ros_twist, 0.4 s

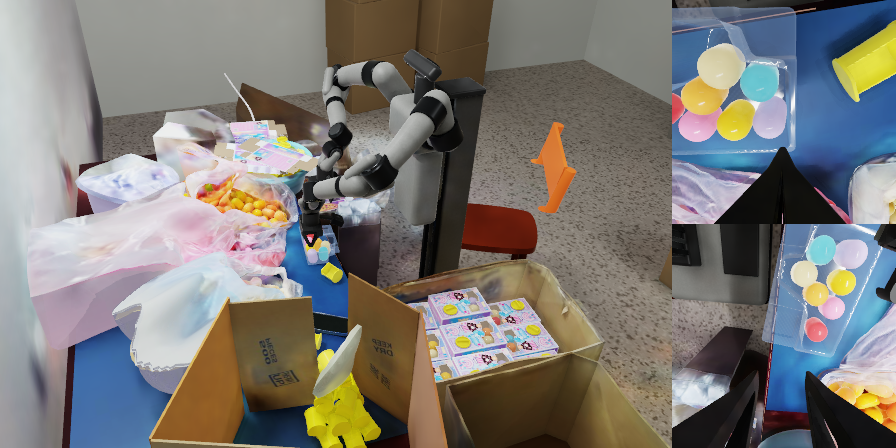R 265 -129 175, 0 0 -100, 100 6 0, 36. L 357 -18 88, 2 1 -100, 19 98 1, 0. Camera 856 1552 1296, -29 -77 -56, -94 35 0

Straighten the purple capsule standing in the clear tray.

right_twist: {linear: {x: -0.001, y: -0.008, z: 0.001}, angular: {x: 0.00, y: 0.00, z: 0.00}}
right_gripper: {position: 0.035}
left_twist: {linear: {x: 0.001, y: -0.009, z: -0.016}, angular: {x: 0.02, y: 0.04, z: 0.01}}
left_gripper: {position: 0.000}
